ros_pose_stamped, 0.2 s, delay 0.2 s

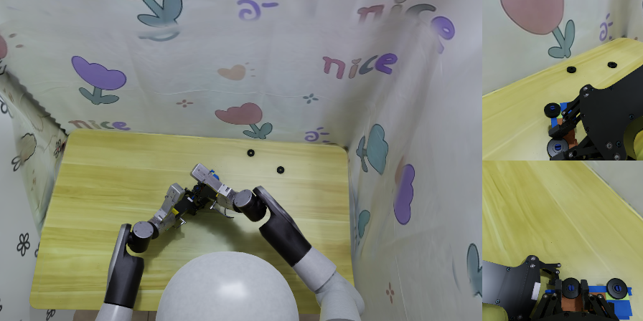R 465 113 56, 41 65 -64, 85 -53 0, 24. L 451 121 20, 67 -55 -50, -64 -77 0, 28. Camera 68 -18 1248, 39 0 -92, 2 -100 1
right_pose: {position: {x: 0.4648, y: 0.1134, z: 0.0563}, orientation: {x: -0.791, y: -0.441, z: -0.371, w: 0.204}}
right_gripper: {position: 0.0245}
left_pose: {position: {x: 0.4510, y: 0.1206, z: 0.0196}, orientation: {x: 0.814, y: -0.294, z: 0.471, w: 0.170}}
left_gripper: {position: 0.0279}

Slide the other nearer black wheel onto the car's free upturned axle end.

right_pose: {position: {x: 0.4649, y: 0.1125, z: 0.0551}, orientation: {x: -0.793, y: -0.441, z: -0.368, w: 0.204}}
right_gripper: {position: 0.0382}
left_pose: {position: {x: 0.4510, y: 0.1207, z: 0.0196}, orientation: {x: 0.814, y: -0.294, z: 0.471, w: 0.170}}
left_gripper: {position: 0.0155}
